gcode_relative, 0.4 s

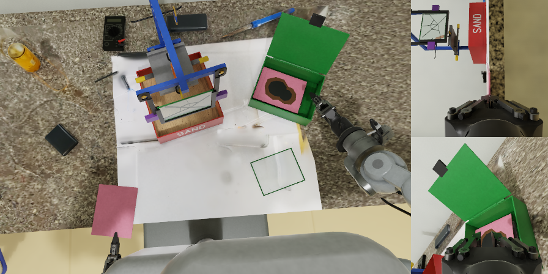R 453 -334 128, 82 25 -51, -28 -61 -74, 21. L 108 269 2, 100 -9 0, 0 0 -100, 3. Camera 129 1 1044, 24 -2 -97, -7 -100 0

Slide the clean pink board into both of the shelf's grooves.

T1 G91 G1 X0.0 Y0.0 Z0.0 A0.0 B0.0 C0.0 S21.7
T2 G91 G1 X0.2 Y0.2 Z15.0 A-0.2 B0.0 C-0.1 S0.0
